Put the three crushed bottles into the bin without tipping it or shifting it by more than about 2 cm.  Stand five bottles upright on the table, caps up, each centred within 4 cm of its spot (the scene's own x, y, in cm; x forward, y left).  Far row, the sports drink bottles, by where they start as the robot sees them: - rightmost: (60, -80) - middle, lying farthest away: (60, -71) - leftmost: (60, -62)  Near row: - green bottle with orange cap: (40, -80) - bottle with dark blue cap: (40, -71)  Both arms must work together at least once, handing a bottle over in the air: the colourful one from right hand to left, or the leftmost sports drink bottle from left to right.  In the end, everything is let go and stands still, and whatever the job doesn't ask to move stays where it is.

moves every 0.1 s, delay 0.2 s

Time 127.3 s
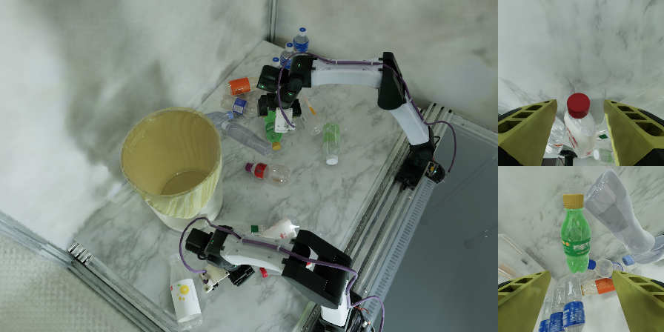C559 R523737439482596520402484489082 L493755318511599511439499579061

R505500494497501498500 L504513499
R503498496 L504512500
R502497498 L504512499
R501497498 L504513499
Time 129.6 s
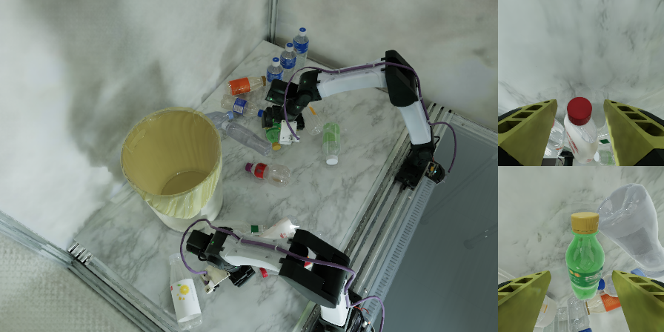C559 R525748436472595516404473490082 L493757318512599510438499579061

R491517504 L502504500
R492519504 L502503500
R492519504500500501500
R491515504
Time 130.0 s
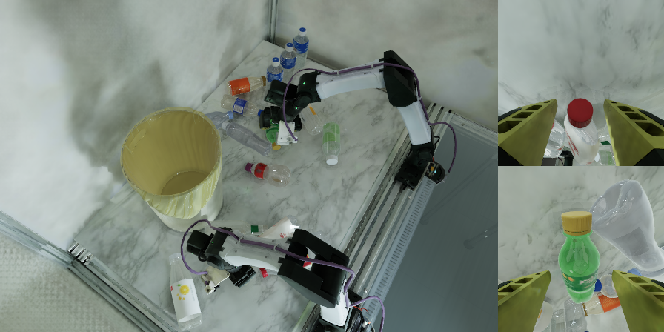C559 R524751435471594516404473490082 L494758317513599510438500579061

R491514504500500502500
R491511504500500502500
R492511504
R492510504
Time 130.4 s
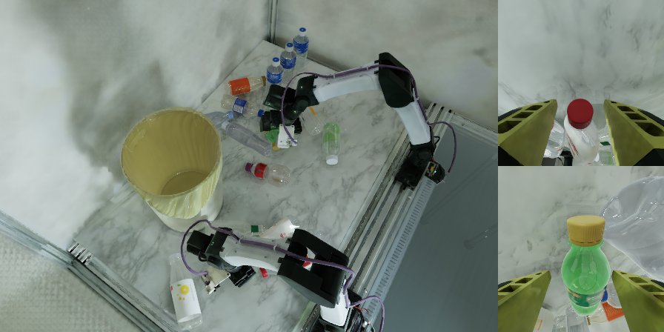C559 R524755435473595515404475490082 L494758318513599510438500578061

R492508504
R492507504
R493507504
R493507504
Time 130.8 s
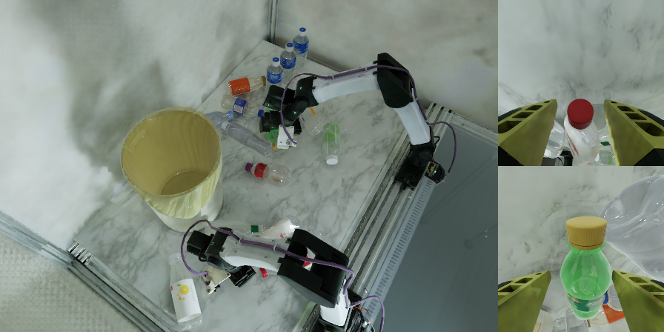C559 R524755435473595515404475490082 L494758318513599510438500578061

R493507504
R493507504
R493507504
R493507504
R494506503
R496503502
R498501501
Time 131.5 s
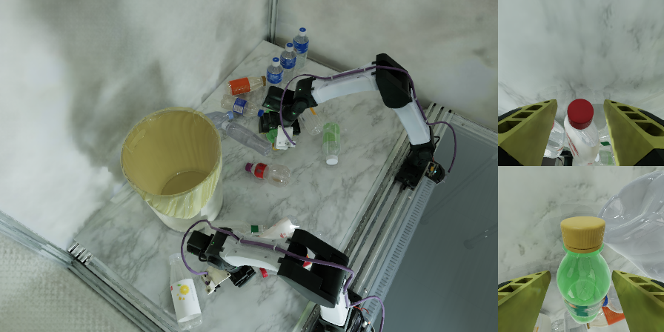C559 R523757435472595515404474490082 L494758318513599510438500578061

hold
hold
hold
hold
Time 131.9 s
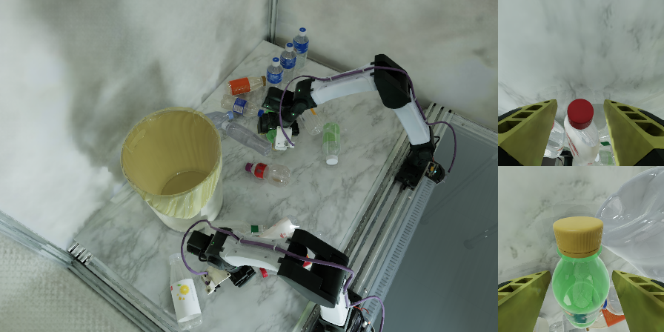C559 R522757436471595515404472490082 L494758318513599510438500578061

R501499500500500499494 L500500500500500500494
R500499500500500499494 L500500500501500500494
R500499500500500499488 L500500500500500500488
R500499500500500499488 L500500500500501500488
R500499500500500499488 L499500500500501501488
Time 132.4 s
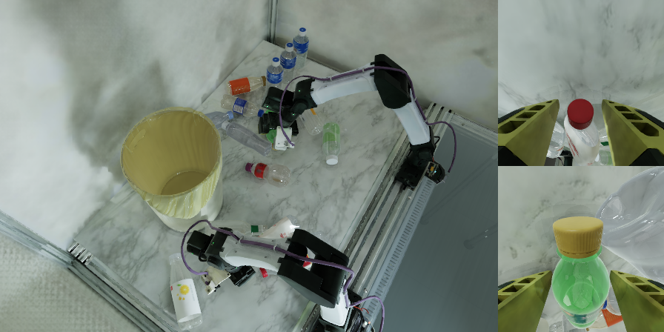C559 R522757436471595515404472490072 L494758318513599511438500578051

R500498500500500499488 L499500500500501501488
R500498500500500499488 L499500500500501501488
R500497501500500500488 L499499500500501501488
R499497501500500500488 L499499499500500500488
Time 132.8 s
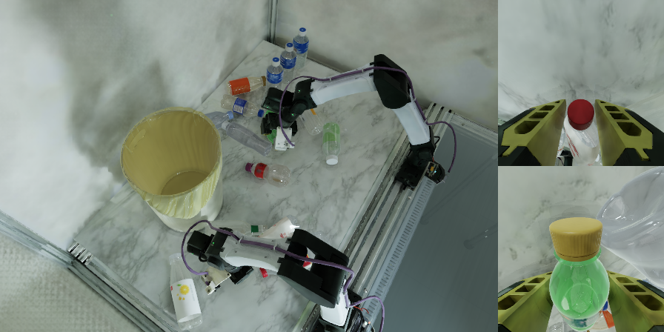C559 R522758436471595515404473490057 L494758318513599511438500578033

R500497501501500500488 L499499499500500500488
R500497500500500500494 L499499500500501500488
R500497500500500500494 L500499500500501500494
R500497501500500500494 L500499500500501500494
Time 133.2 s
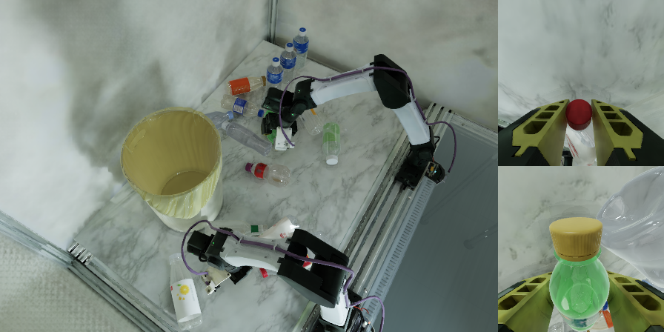C559 R522758436471595515404473490056 L494758318513599511438500578027

R500497500500500500504 L499499500500501500494
R500497500 L500499500500501500504
R506482498501500499500 L499484497
R512466497501500498500 L499470494501502501500
R512445496501500501500 L499455490
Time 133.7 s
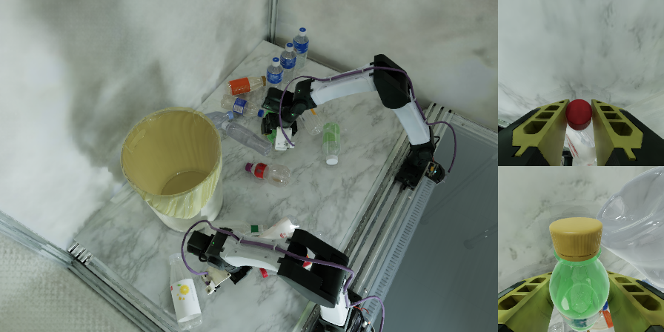C559 R522758436471595515404473490056 L494758318513599511438500578027

R511425497502501504500 L497442487500502503500
R508417503501504510500 L491428483499503509500
R509419507500508513500 L487422480497505514500
R514436517497516517500 L483413479496506523500
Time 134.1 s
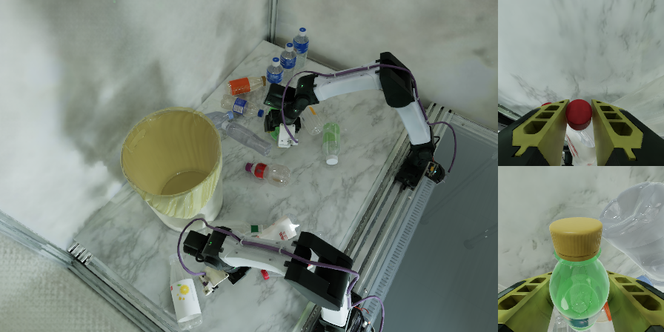C559 R525747435472595515404473490056 L492747316511599512437498578028

R517449526494523521500 L479406479496507530500
R524459537491530524500 L480400480497507537500
R520459542490534530500 L480397481498506540500
R516456543490535535500 L480394482499505543500
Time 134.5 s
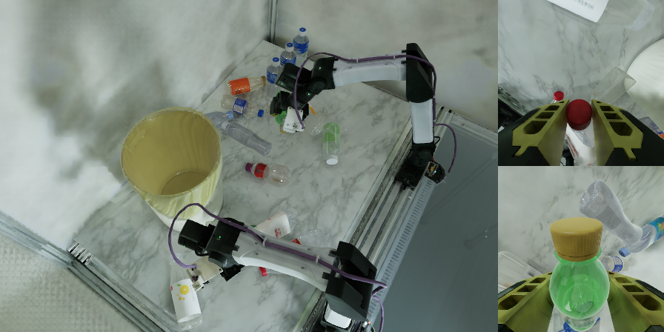C559 R532735441463591517408461508056 L485722313486598513444481580028

R514453543491535538500 L478390484499504546500
R513453544491535540500 L480388485500503547500
R514454544491535541500 L481384486501502548500
R515456545492534542500 L482379488503502549500
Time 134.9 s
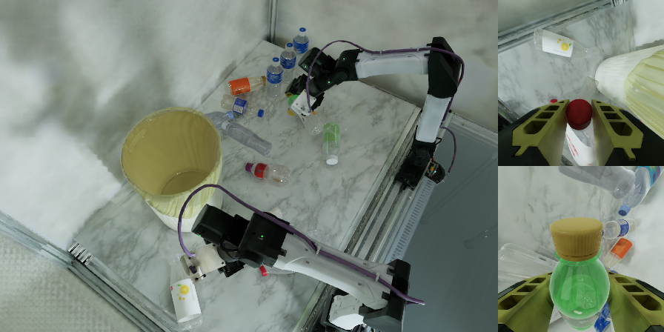C559 R542731454450583524429444543056 L481694310451586517459460582028

R517457545492534543500 L484375490503502550500
R519456545493533544500 L485374494504503550500
R521455546494532545500 L486373498504504550500
R523454545495531546500 L484375509505507549500
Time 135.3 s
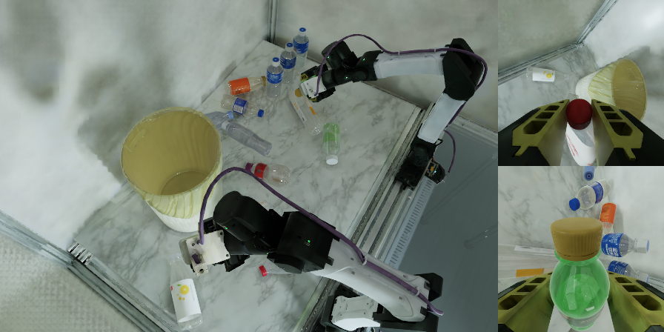C559 R552729467439570537468436570056 L477666309424561523480445581028

R525454545496531547500 L483376518506509547500
R528454543496531547500 L478387531506511543500
R530453542497530547500 L475400541505513539500
R533457544498531546500 L471425554502515533500
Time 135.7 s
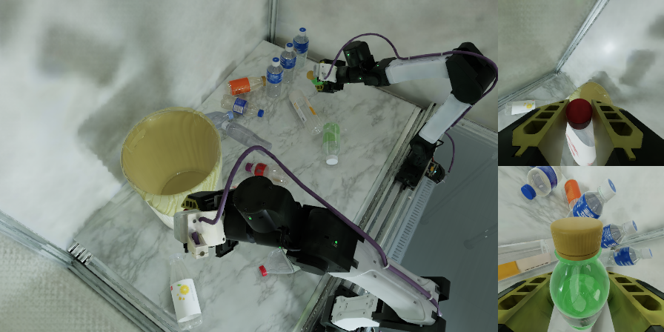C559 R563730480436555553515441580056 L470638313409529530506439579028

R537463545498533545500 L468441560500515529500
R540464543499533546500 L467463565496515524500
R542468542500533545500 L466478567492515521500
R539471536500528543500 L470493565489514519500
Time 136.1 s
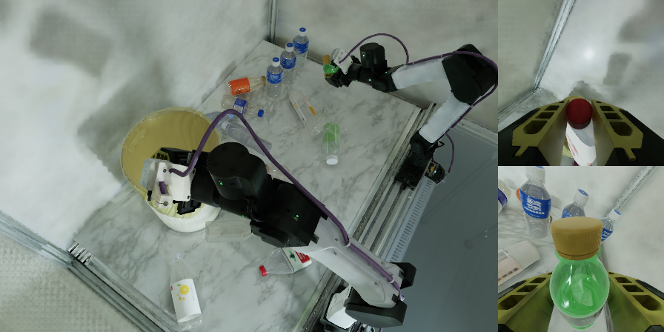C559 R575728492439540569557462573056 L456632333412517544528443577028

R535470531502524540500 L472501563487514518500
R527474523505518534500 L476509560486513517500
R520479516507514528500 L477512559485513517500
R512494510508509520500 L479518557485513517500
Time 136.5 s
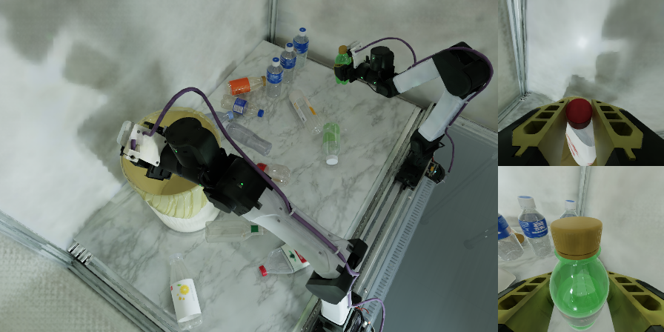C559 R586730501448529580582489557056 L443647354419524553540457581028

R508505507507507513500 L480521557484513517500
R507502506508505510500 L482528554483512517500
R507493505509505508500 L483531553483512516500
R507484505509505507500 L488539547482512513500
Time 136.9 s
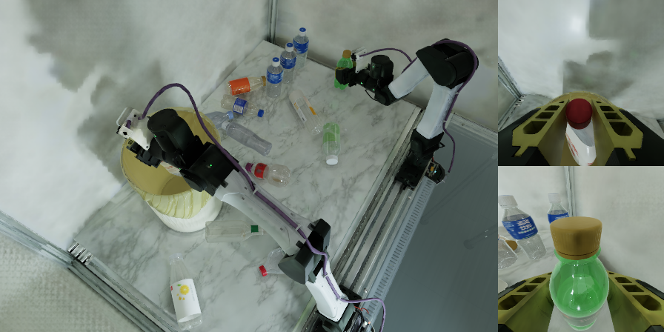C559 R588739501449527582585499553056 L435667372426535557552475582028

R507484504507505505500 L489543542482511511500
R507484504506505505500 L496540529483509507500
R507485504505504504500 L500534520484508505500
R507485504505504504500 L507522506487505502500
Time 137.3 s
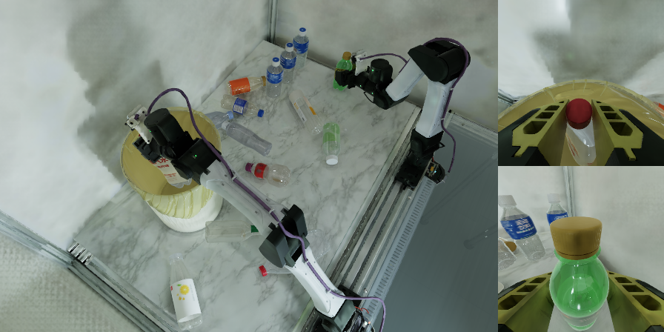C559 R588739502449523583585499553056 L432692386434548558562492578028

R507485504505504504500 L510513497490503500500
R507485504505504504500 L511496493495502502500
R507485504505504504500 L512484491498501505500
R507485503505504504500 L510469492501501507500
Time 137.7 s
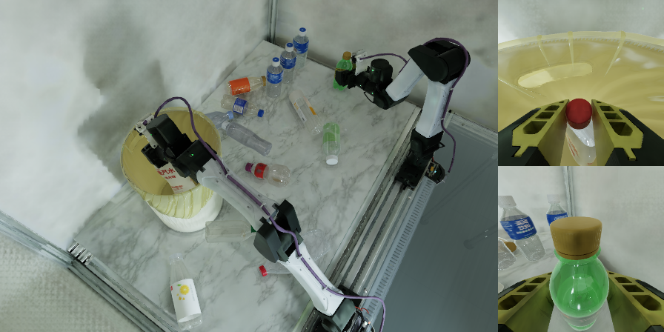C559 R588739502449523583585499553056 L434708387441561553565497576028

R507485503505504504500 L507453495504501511500
R506485503505504504500 L502442499507501514500
R505485504505504503500 L500444501507501514500
R505485504505504503500 L497465503505501510500
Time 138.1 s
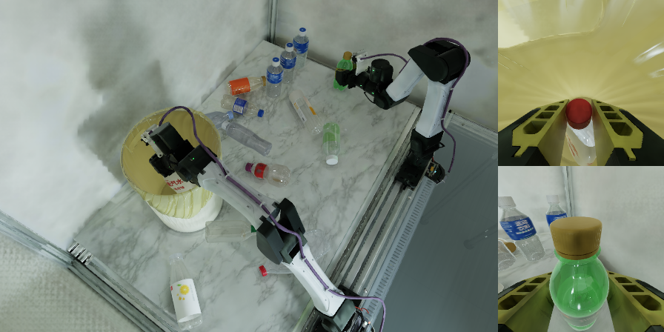C559 R588739502449523583585500552056 L438712383445567550566498576028

R505486503505503503500 L496486504503500505500
R504485503505503503500 L496485504503500505531
R504485503505503503500 L496483504503500505531
R504486503505503503500 L496483504503500506518
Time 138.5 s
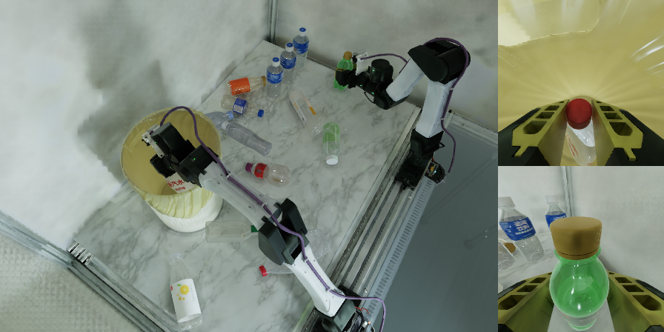C559 R589739502450523583585500552056 L438712383445567550566498575039

R504485503505503503500 L496483504503500506500
R504485503505503503500 L496483504503500506500
R504485503505503503500 L496482504503500506500
R504486503505503503500 L496482504503500506500
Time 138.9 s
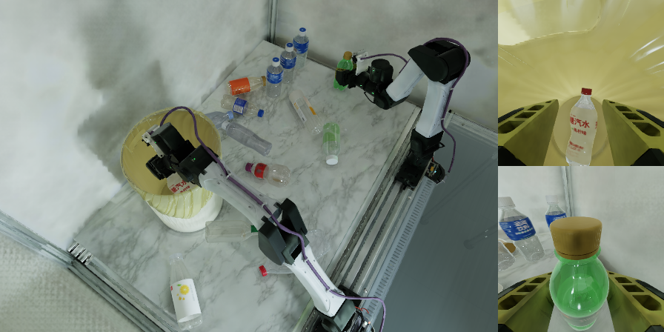C559 R589739502450523583585500552056 L438712383445567550566498575057

R504485503505503503500 L496482504503500505500
R504486503505503503500 L496482504503500505500
R503487503505503503500 L496482504503500505500
R503487503505502503500 L496482504503500506500
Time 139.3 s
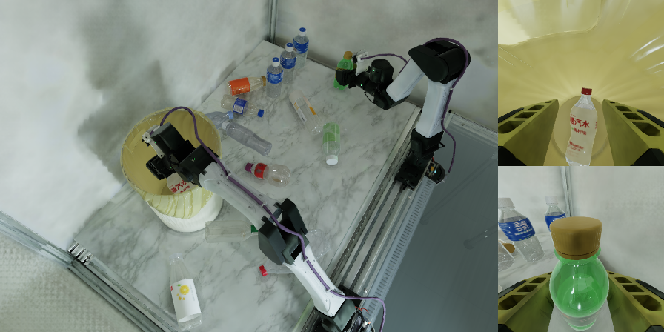C559 R589739502450522584586500551056 L438712383445567550566498575057

R503488502504502503500 L496482504503500506500
R503489502504502503500 L496483504503500505500
R503489502504502503500 L496483504503500505500
R503489502504502502500 L496483504503501505500
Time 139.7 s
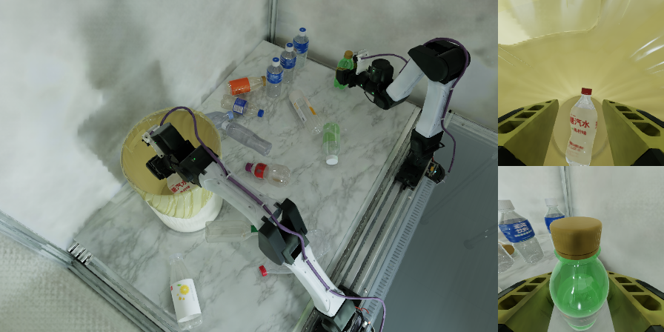C559 R589738502450521584586500551056 L438712383445567550566498575057

R503490502503502502500 L496482504503501505500
R502490502503502502500 L496482504503500505500
R503490502503502502500 L496483504503500505500
R503490502503502502500 L496483504503500505500
R502490502503502502500 L496483504503500505500
R502490502503502502500 L496483504503500505500
R502490502503502502500 L496483504503500505500
R503488504506502504500 L496483504503500505500
R504486505508503505500 L496483504503500505500
R504492504507503504500 L496484504503501505500
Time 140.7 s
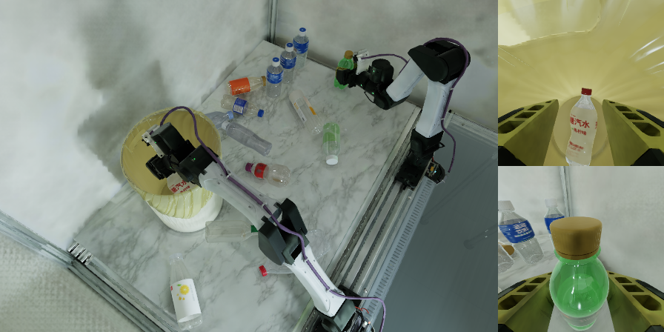C559 R589737502451520585586500551056 L438712383445567550566498575057

R504500503504502503500 L497487503502500504500
R504500502503502502500 L498491502501500503500
R503496502503502502500 L499493502
R501499501501501501500 L499495502
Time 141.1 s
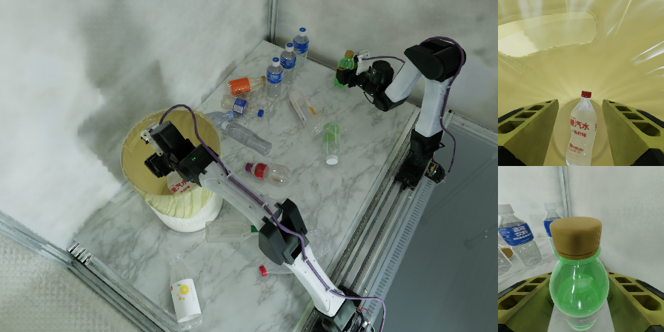C559 R590738503451517586587500549056 L437710384443565551566498575057

R499504500499500500500 L499496501
R499504500499500500531 L499497501
R499504500499500500531 L500497501
R499502500500500500518 L500497501
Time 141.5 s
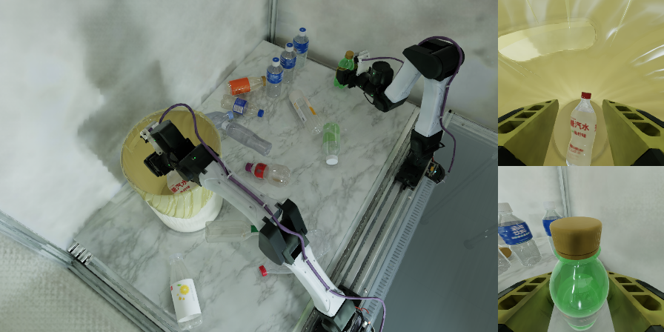C559 R590739503452517586587500549068 L437709384443564552566498575057

L500497501
L500498501
L499498501
R503492496501500501500 L502475499502501505500
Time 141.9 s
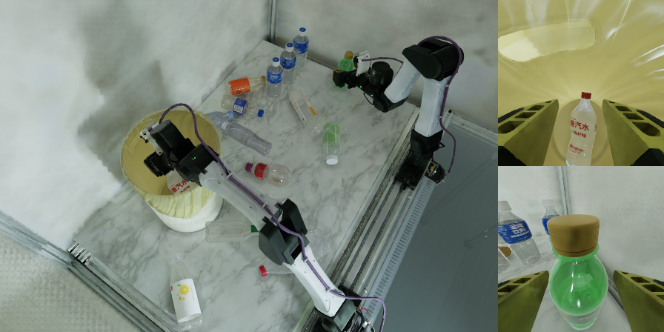C559 R590739503452518586587500549086 L437709384443564551566498575057

R507483492502501502500 L505452497504501508500
R514479481501501501500 L512435490505501508500
R518473473501502501500 L520424483504501507500
R518477471501502497500 L527421474503500505500
R516485473499503493500 L530422468502500504500
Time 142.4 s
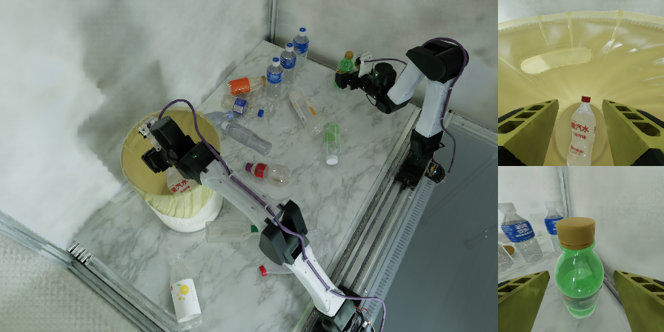C559 R593735498452516586587500549086 L438699384440559554566498575057

R503470485503505488500 L536439457499501500500
R492452495508507485500 L540457447496501495500
R475444497508504483500 L548470436494501492500
R466445498505503481500 L551476427494501490500
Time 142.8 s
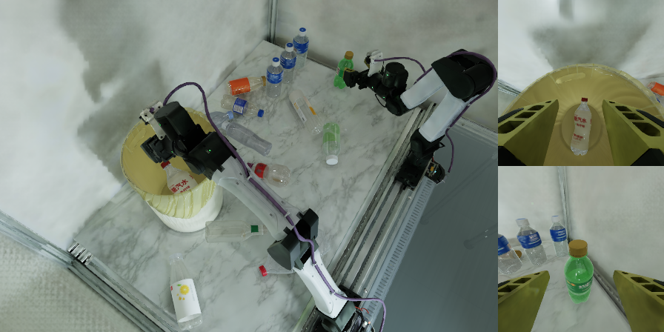C559 R594723491455513588588494546086 L446676376437554556566499575057

R451470491496498477500 L554489422493500487500
R440492485488494474500 L557496422493500486500
R432509477482490474500 L557517424491498482500
R429519472479487475500 L556534426490496478500
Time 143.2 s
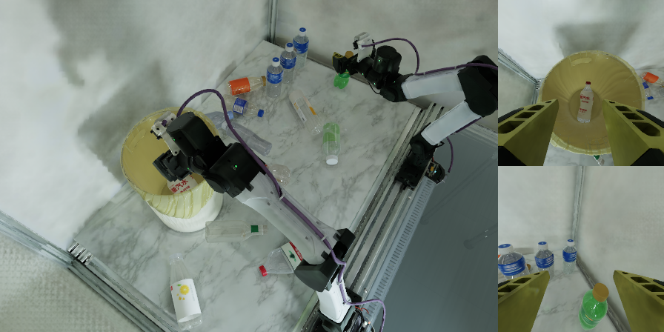C559 R576705489451513586584481550086 L460667353440560552564497577057

R428526463477484476500 L551554432489491473500
R428527456476482477500 L547567437488487470500
R429526452476482480500 L545576446489482468500
R432526450475481481500 L544579450489478467500
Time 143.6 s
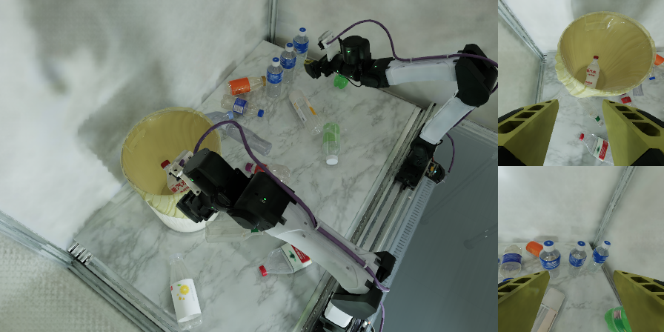C559 R549707479442538572569475568086 L474677332449576541556493582057

R434530452475482483500 L545574457492473466500
R436533454474482484500 L545568461494469467500
R441538463474484486500 L547559467496465468500
R446541471475486487500 L549553472496463469500
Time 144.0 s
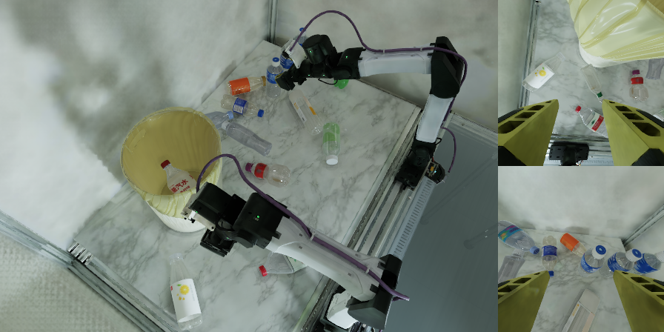C559 R523713467437558551551482584086 L485701321470592525535486593057

R458540481479490490500 L551546477496462469500
R467537486483492492500 L553543481496461469500
R479537489488494494500 L553539483495462470500
R484535492492496497500 L553537485494463471500
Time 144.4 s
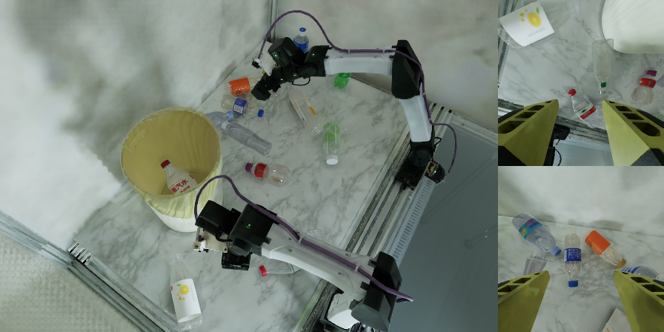C559 R505725463438571533542495591086 L495717316488598515498484599057

R493534492494497497500 L545533489495469476500
R496529493496498497500 L537531492496473481500
R497518494497498499500 L529535494496481484500
R498512494497498499500 L523540496497487487500
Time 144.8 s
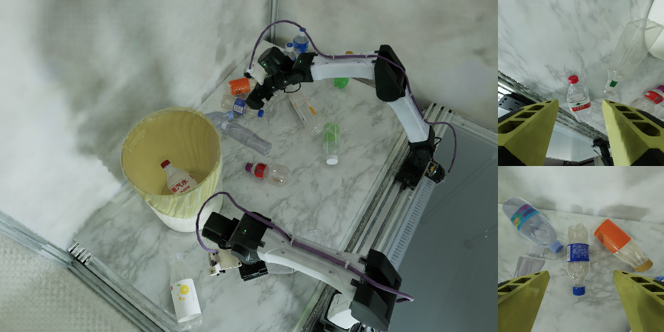C559 R502736463441576528540498592086 L504727314504599510465492593057

R498509494497498499500 L520536496497492489500
R498507494497498500500 L519530496497495490500
R498507494498498500500 L517519496498497492500
R499506494 L517512496499497492500
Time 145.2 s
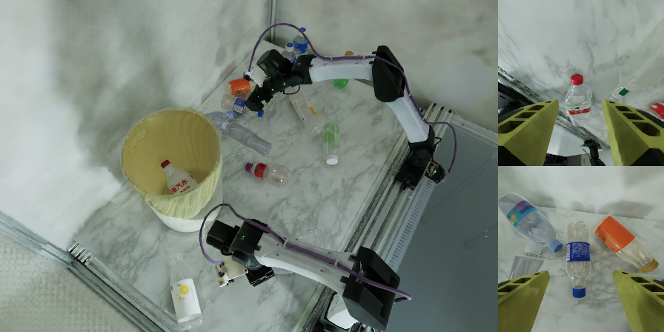C559 R502737462441576527540498592086 L506737313508599509456495590057

R499507494498498499500 L518509495498498492500
R499506494497498499500 L519508495498498491500
R499505494497498499500 L520508494498498491500
R499505494498498499500 L521508493497498490500
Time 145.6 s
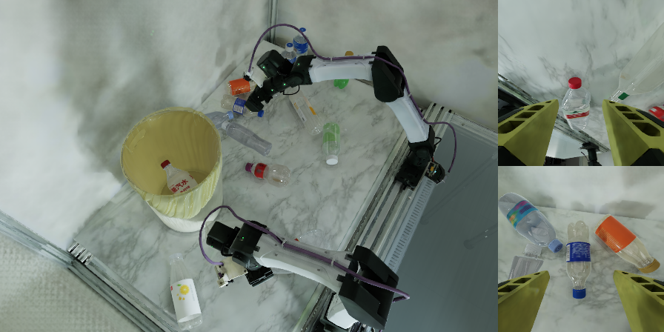C559 R502738462441576527540498592086 L505738314506599510456494589057

R499505494 L521508493497499490500
R499505494498498499500 L521507493497499490500
R499505494 L521507493497499490500
R499505494 L521507493497499490500
R499505494 L521507493497499490500
R499505494498498499500 L521507493497499490500
R499505495 L521507493497499490500
R499505495 L518505494497499492500
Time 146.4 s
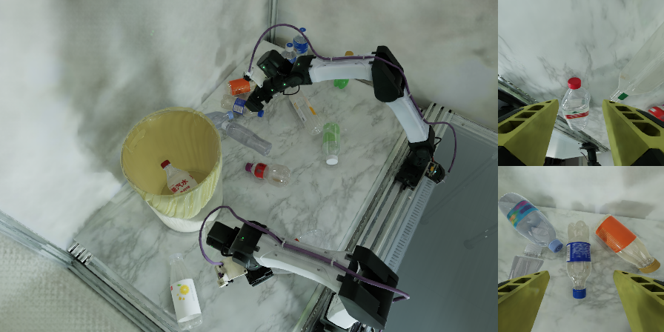C559 R502738462441576527539498592086 L506739314508599510455494589057

R500503496 L512502495498499494500
R500501497 L509500497499499496500
R500501497 L508500497499499497500
R500501497 L507500497499499497500
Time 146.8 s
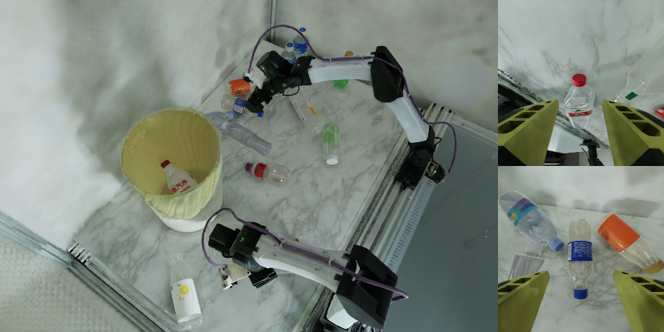C559 R502739462441576526539499592086 L508740313512599509455497589057

R500501497 L507500496499500497500
R500501497 L507500496499500497500
R500501498 L507500496499500497500
R500501498 L507500496499500497500
L507500496499500497500
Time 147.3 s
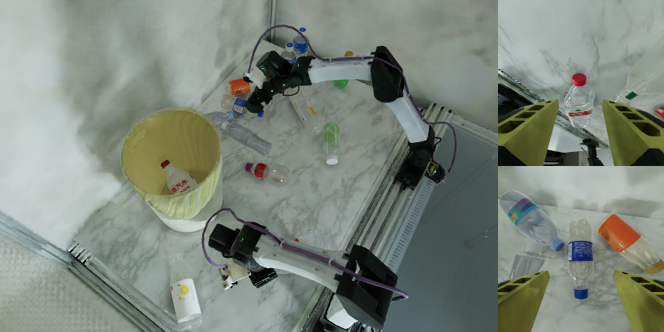C559 R501739461440576526539499592086 L509740313512599509454497589057

L507500496499500497500
L506500497
L504499498
L502499498
L501499499
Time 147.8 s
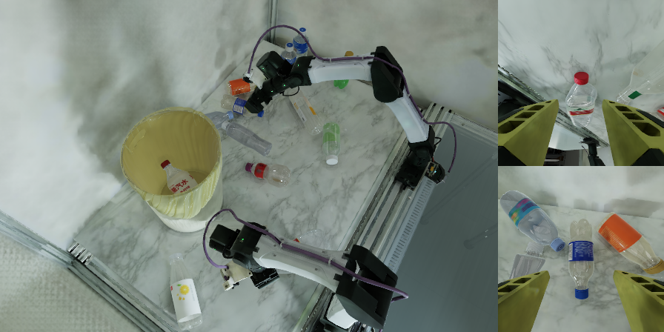C559 R501739461440576525538499592086 L510740313514599509454499589057

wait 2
R499505501 L497506502500500502500
R497511503500499500500 L494512505501501503500
R493524504 L495525506501502503500
R490530505 L493533509502502504500
R488529507 L493535509502502504500
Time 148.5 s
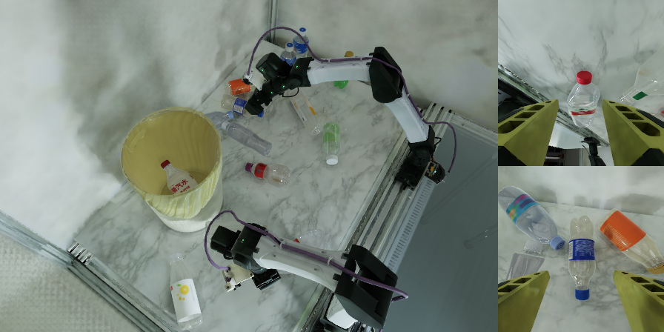C559 R501743461442578524538500593086 L511743312516598508454500589057

R490516506502500504500 L489523510502501505500
R490508507502500505500 L488517510503501506500
R489503507502500505500 L489516508503501506500
R490506507502500504500 L493518506502500504500
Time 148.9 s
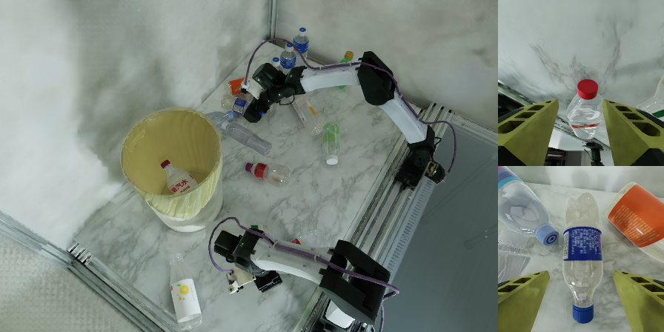C559 R500752461443579523538500593086 L512752313517598507456501590057

R491509506502500503500 L494517505501500503500
R490503507502500504500 L492513506501500504500
R489497507503500505500 L492510506502500504500
R489495507503500505500 L493509506501500504500
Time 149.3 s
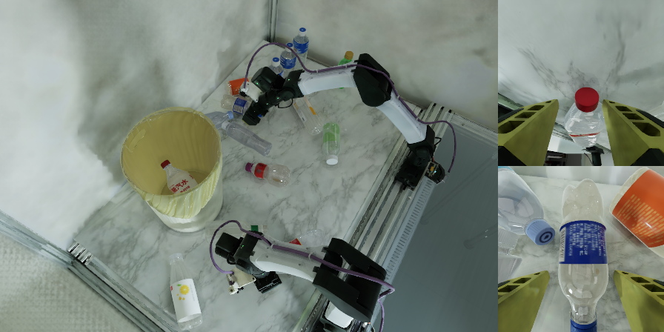C559 R499758461444580523538500593086 L513756313518598507456501590057

R489496507503500505500 L494510505501500503500
R490497507503500505500 L494510504
R491495507503500505500 L494508504
R491492507503500505500 L493505504501500503500
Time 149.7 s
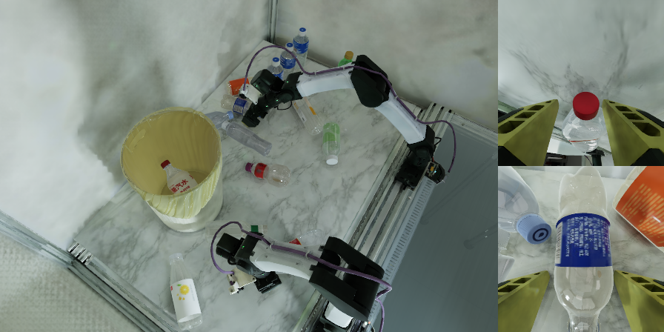C559 R499760462444580523538500593086 L513759313517598507456501590057

R492491506502500505500 L492503505501500503500
R493492506502500504500 L493503504501500503500
R493492506502500504500 L493502505501500503500
R493492506502500504500 L493502505501500504500
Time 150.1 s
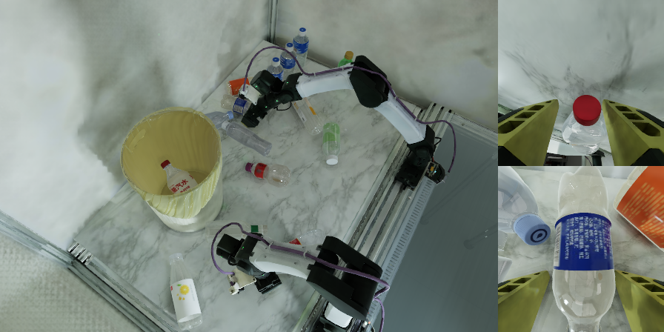C559 R498760462443579523537500593086 L513759313518598507456502590057

R493492506502500504500 L493502505501500503500
R493492506502500504500 L493502504501500503500
R494492506502500504500 L493502504501500503500
R495493505502500503500 L493502504501500503500
R497495503 L493502504501500503500
R498496502 L493502504501500503500
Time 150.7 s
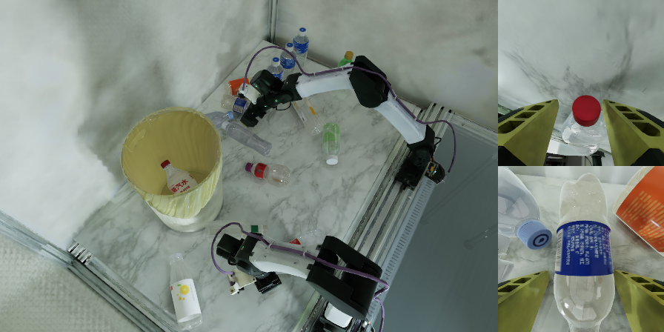C559 R497759462441578523537500593086 L513759313518598507456501590057

R498497502 L493502504501500503500
R499497502 L494501504501500503500
R499497502 L495501503
R499498502 L497500502
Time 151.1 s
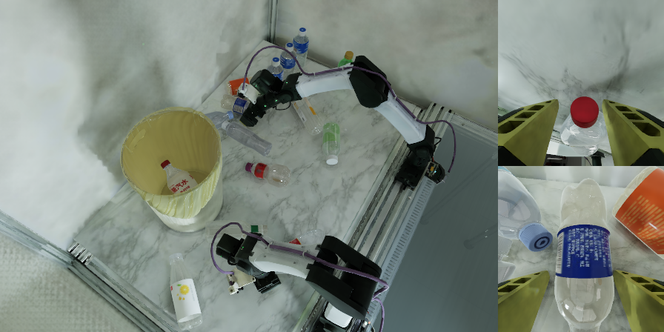C559 R497759462441577524537500593086 L512760314516598508456500590057

R499498502 L498500501
R499498502
R499498502
R499498502
